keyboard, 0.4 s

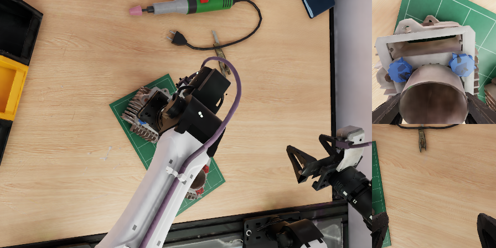R 463 498 -41, -17 78 60, 97 1 26, 89. L 153 618 21, 1 100 7, 79 3 -61, 55. Camera 714, 33 94 1, 94 -33 0

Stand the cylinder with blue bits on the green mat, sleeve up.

L> d1 r1 w1 z11
